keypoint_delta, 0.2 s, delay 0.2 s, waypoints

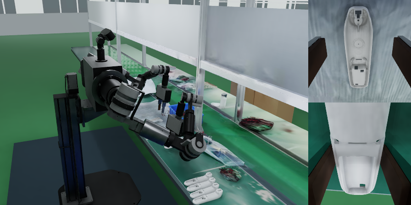R 105 805 1486, -21 97 -12, 50 0 -86, 34. L 50 751 1903, -13 99 -7, 44 -1 -90, 49. Camera 842, 0 34 94, 100 0 0

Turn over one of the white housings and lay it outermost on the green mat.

R501515499502499496497499503 L499500500503499496499500504
